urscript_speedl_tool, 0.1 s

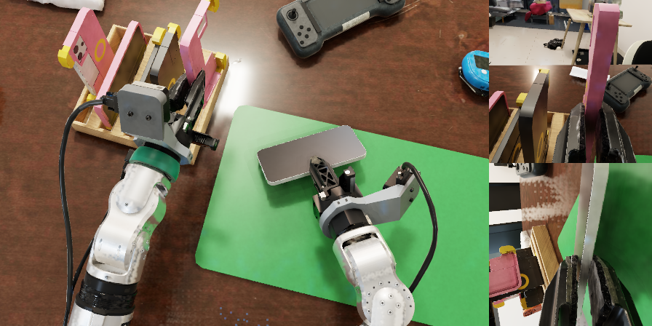R 104 659 214, -24 47 85, 15 88 -44, 7. L -62 550 296, 35 1 94, 94 -6 -35, 10. Camera 705, 0 95 32, 100 0 0

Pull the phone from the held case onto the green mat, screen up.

speedl(in_tool([0.002, 0.044, 0.021, -0.09, 0.04, 0.07]), a=5) # right
rq_move(255) # right
speedl(in_tool([-0.069, -0.015, -0.001, 0.08, 0.05, 0.05]), a=5) # left
rq_move(255) # left
